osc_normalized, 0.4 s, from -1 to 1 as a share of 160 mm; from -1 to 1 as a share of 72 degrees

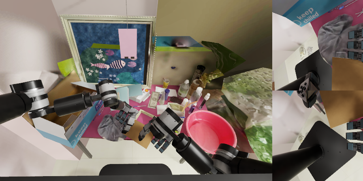R 327 -66 100, -43 73 -53, 20 65 73, 114, tips -112 -40 144, -161 -173 131, -135 -195 131, -109 -213 123. L 417 81 103, -70 46 -55, 71 38 -59, 114, tips -112 42 144, -161 174 130, -135 196 129, -109 216 121. Base. Camera 43 0 842, 68 -1 -74, -1 -100 0

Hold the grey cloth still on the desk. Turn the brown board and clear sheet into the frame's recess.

[0.017, 0.025, -0.007, -0.005, 0.005, 0.011, -1.00, 0.000, 0.000, 0.000, 0.001, 0.003, -0.010, 0.000, 0.000, 0.000, 0.000, 0.000, 0.000, 0.012, 0.016, 0.006, -0.016, 0.015, 0.007, -1.00, 0.000, 0.000, 0.000, 0.000, 0.000, 0.000, 0.000, 0.000, 0.000, 0.000, 0.000, 0.000, 0.000, 0.000, 0.000]
